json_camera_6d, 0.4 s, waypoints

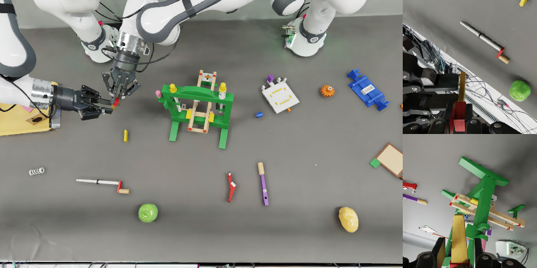R -327 -98 848, 80 11 59, -26 -83 50, 32. L -295 -115 836, -35 89 28, 78 12 61, 13. Camera 1061, -4 -32 -95
{"right": {"position": [-0.327, -0.098, 0.848], "rotation": [-0.546, 0.552, 0.631, -0.260, -0.827, 0.498], "gripper": 0.032}, "left": {"position": [-0.295, -0.115, 0.836], "rotation": [-0.511, -0.438, 0.740, 0.784, 0.115, 0.610], "gripper": 0.013}}

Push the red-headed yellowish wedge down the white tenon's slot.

{"right": {"position": [-0.390, -0.103, 0.809], "rotation": [-0.557, 0.601, 0.573, -0.326, -0.793, 0.515], "gripper": 0.032}, "left": {"position": [-0.298, -0.114, 0.837], "rotation": [-0.514, -0.438, 0.738, 0.782, 0.114, 0.613], "gripper": 0.000}}
